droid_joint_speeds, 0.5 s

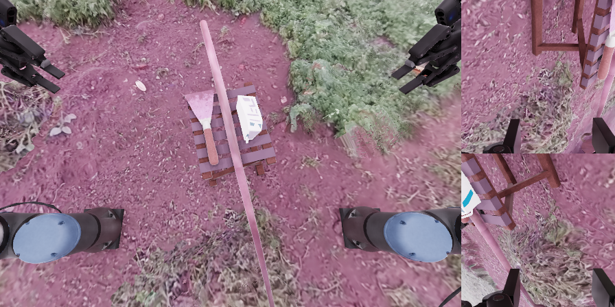R joints -86 -88 -96 -117 133 -3, 356 -401 363, -42 65 -64, -25 -76 -60, 53. L joints 89 -92 96 -64 -133 8, 363 418 362, -37 -68 -63, 19 -72 67, 54. Camera 74 3 750, 27 0 -96, 0 -100 0

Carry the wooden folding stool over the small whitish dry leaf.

[-0.03, -0.05, -0.13, -0.06, 0.27, -0.12, 0.40, 0.04, 0.04, 0.15, 0.04, -0.28, 0.14, 0.39]
